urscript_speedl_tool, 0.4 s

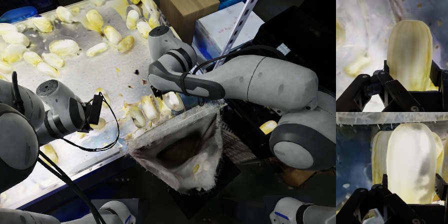R -1 746 399, 8 98 -16, -89 0 -45, 66. L -373 804 275, 0 100 0, -3 0 -100, 58. Camera 830, 0 92 38, 100 0 0

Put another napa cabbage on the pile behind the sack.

speedl(in_tool([0.004, 0.000, -0.029, 0.00, 0.00, 0.00]), a=5) # right
rq_move(35) # right
speedl(in_tool([0.000, 0.000, -0.027, 0.00, 0.00, 0.00]), a=5) # left
rq_move(218) # left
